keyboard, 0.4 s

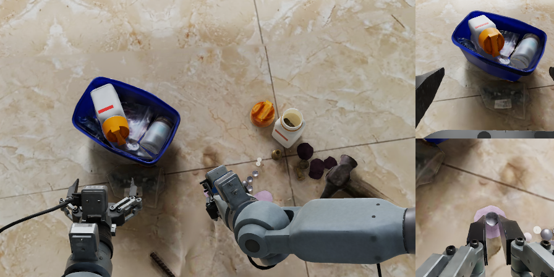R 12 1391 308, -27 86 42, 85 0 53, 14. L -193 1223 292, -1 59 81, 100 -1 1, 101. Camera 1436, 0 96 29, 100 0 0

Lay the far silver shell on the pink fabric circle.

R> x5
